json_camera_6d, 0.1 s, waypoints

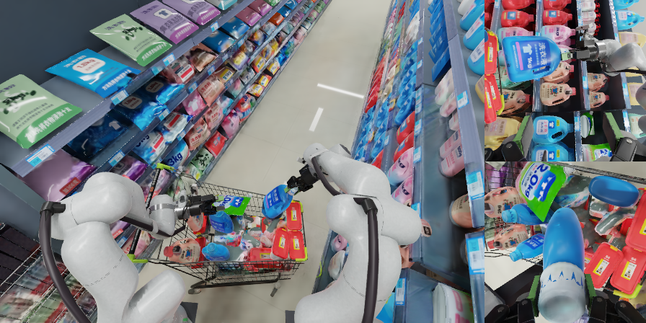R 244 151 1216, -57 59 58, 81 29 50, 53. L -84 196 1138, 98 -14 14, 2 -63 -78, 87. Camera 2151, 2 -63 -78
{"right": {"position": [0.244, 0.151, 1.216], "rotation": [-0.128, -0.755, 0.643, 0.813, 0.291, 0.504], "gripper": 0.053}, "left": {"position": [-0.084, 0.196, 1.138], "rotation": [-0.201, -0.764, 0.613, 0.020, -0.629, -0.777], "gripper": 0.087}}

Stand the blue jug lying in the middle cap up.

{"right": {"position": [0.280, 0.138, 1.219], "rotation": [-0.039, -0.778, 0.627, 0.960, 0.144, 0.239], "gripper": 0.012}, "left": {"position": [-0.084, 0.196, 1.138], "rotation": [-0.208, -0.763, 0.612, 0.013, -0.628, -0.778], "gripper": 0.087}}
